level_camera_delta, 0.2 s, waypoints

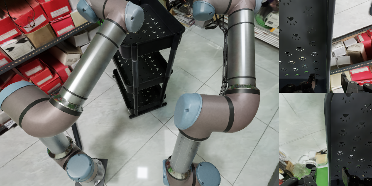R 178 423 818, -23 76 61, -93 0 -36, 53. L -161 423 763, -24 77 60, -92 1 -38, 52. Camera 1209, 0 83 55, 100 0 0

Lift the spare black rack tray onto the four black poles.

R508472478500500500499 L507473479501500500499
